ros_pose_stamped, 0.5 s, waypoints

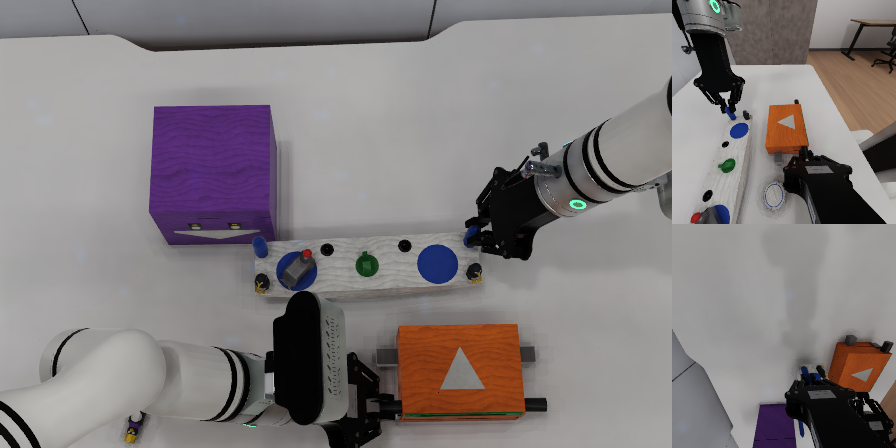R 423 -84 77, 1 42 -91, -100 3 1, 13. L 262 26 45, -4 -64 -77, -100 6 0, 13. Camera 162 78 931, 31 -2 -95, -8 -100 0
right_pose: {position: {x: 0.4229, y: -0.0839, z: 0.0771}, orientation: {x: -0.680, y: 0.702, z: 0.151, w: 0.152}}
right_gripper: {position: 0.0129}
left_pose: {position: {x: 0.2624, y: 0.0257, z: 0.0453}, orientation: {x: 0.644, y: -0.684, z: 0.234, w: 0.249}}
left_gripper: {position: 0.0128}

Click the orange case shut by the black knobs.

right_pose: {position: {x: 0.4228, y: -0.0836, z: 0.0771}, orientation: {x: -0.680, y: 0.702, z: 0.151, w: 0.152}}
right_gripper: {position: 0.0000}
left_pose: {position: {x: 0.2609, y: 0.0246, z: 0.0416}, orientation: {x: 0.644, y: -0.684, z: 0.235, w: 0.250}}
left_gripper: {position: 0.0000}
